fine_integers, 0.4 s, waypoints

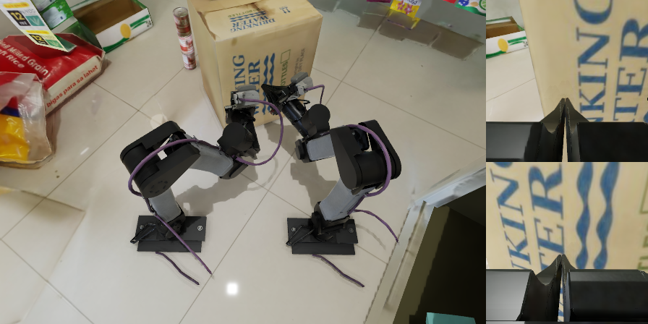R 379 -46 225, 71 64 28, 67 -74 -2, 0. L 336 50 237, 95 24 19, 25 -97 -4, 0. Camera -199 28 856, 45 -1 -89, 1 -100 2
37887,-4636,22481,-14942,-5546,-19852,0,33631,5032,23688,-18603,-1930,-22422,0

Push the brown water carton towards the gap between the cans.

39400,-3645,23567,-14481,-5534,-19998,0,35292,5109,24305,-18368,-2039,-22877,0
